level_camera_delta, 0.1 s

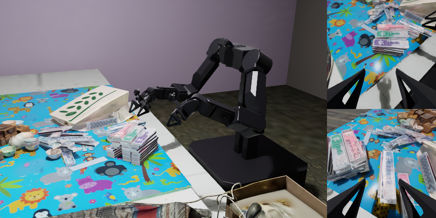R -173 711 1879, -61 58 -53, -66 -1 75, 77. L 37 619 1515, -68 70 21, 29 0 96, 72. Camera 853, 0 34 94, 100 0 0

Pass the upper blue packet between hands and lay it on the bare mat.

R499522513501503498501 L500500500500500500501
